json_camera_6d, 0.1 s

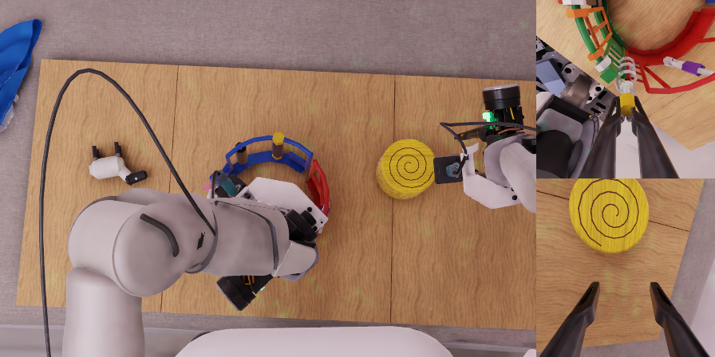R 244 -31 961, -36 -6 93, -13 -98 -12, 41. L 15 84 898, 1 17 99, 74 -67 11, 10. Camera 1058, 0 -18 -98
{"right": {"position": [0.244, -0.031, 0.961], "rotation": [-0.925, 0.166, -0.342, -0.133, -0.984, -0.116], "gripper": 0.041}, "left": {"position": [0.015, 0.084, 0.898], "rotation": [-0.676, -0.725, 0.130, 0.737, -0.667, 0.108], "gripper": 0.010}}

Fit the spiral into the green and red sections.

{"right": {"position": [0.243, -0.031, 0.961], "rotation": [-0.925, 0.166, -0.341, -0.134, -0.984, -0.116], "gripper": 0.042}, "left": {"position": [0.014, 0.084, 0.898], "rotation": [-0.676, -0.725, 0.130, 0.737, -0.667, 0.110], "gripper": 0.024}}
